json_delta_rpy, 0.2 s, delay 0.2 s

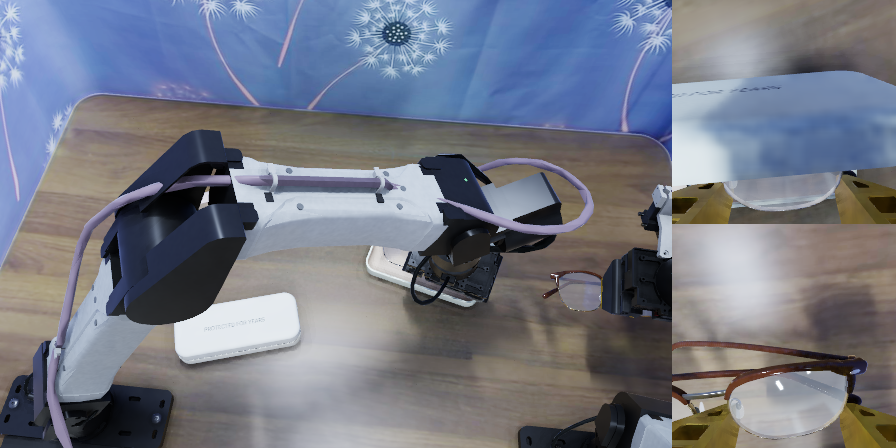R 161 -329 113, 20 -2 -98, -8 -100 0, 50. L 212 -122 52, 28 -13 -95, -32 -95 4, 50. Camera -118 -4 709, 50 5 -86, 10 -100 0

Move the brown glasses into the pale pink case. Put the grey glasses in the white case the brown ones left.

{"right": {"grip": 0.49}, "left": {"position": {"x": 0.0, "y": 0.6, "z": -2.1}, "rotation": {"roll": 0.2, "pitch": 0.1, "yaw": 0.0}, "grip": 0.49}}
